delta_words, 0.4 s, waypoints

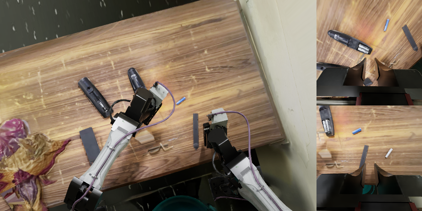R 193 1358 87, -23 71 67, 96 8 25, 27. L -34 1346 161, 37 84 40, 77 -3 -64, 27. Camera 1438, 0 99 13, 100 0 0

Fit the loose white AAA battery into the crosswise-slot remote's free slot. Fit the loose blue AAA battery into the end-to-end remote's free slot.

R right 85 down 10 away 45 tipaway 3 cw 35 tipleft 5 close 1 L right 100 down 20 away 45 tipaway 8 cw 11 tipright 5 open 1
